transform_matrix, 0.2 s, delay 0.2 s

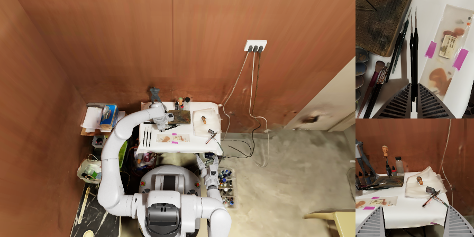R 355 -247 154, 93 3 -38, 1 -100 -5, 119. L 596 65 61, 11 -4 -99, -93 -36 -9, 9. Camera -115 -44 1391, 52 0 -85, 2 -100 2
right matrix: 0.379 0.009 0.925 0.355 -0.043 -0.999 0.027 -0.247 0.924 -0.050 -0.378 0.154; gripper: 0.119
left matrix: 0.357 -0.928 0.109 0.596 -0.930 -0.364 -0.044 0.065 0.081 -0.086 -0.993 0.061; gripper: 0.009

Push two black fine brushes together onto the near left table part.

left matrix: 0.719 -0.689 0.092 0.554 -0.691 -0.722 -0.010 0.095 0.074 -0.056 -0.996 0.058; gripper: 0.005
